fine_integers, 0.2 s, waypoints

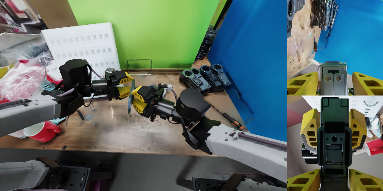R 258 29 232, 36 93 -3, -31 9 -95, 32. L 326 60 213, 37 -90 -23, 32 -10 94, 41. Camera 38 -25 587, 54 6 -84, 8 -100 -2
25752,2931,23237,-15022,5479,-290,3156,32552,5959,21341,17066,5746,856,4072

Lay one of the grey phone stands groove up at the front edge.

25695,2955,23259,-15033,5429,-274,0,32590,5951,21149,17061,5747,831,0
